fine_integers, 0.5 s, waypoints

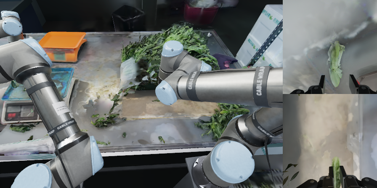R 365 -171 89, 0 0 -100, -99 11 0, 14. L 722 663 72, -33 19 -92, -50 -86 0, 42. Camera -113 5 725, 63 -8 -77, -12 -99 1
36549,-17110,8851,-20878,23414,13,1435,72184,66308,7210,-28835,7803,5744,4200

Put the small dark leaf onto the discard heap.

35936,-21500,11000,-21156,23182,31,1438,71780,66586,4229,-28839,7800,5715,4219
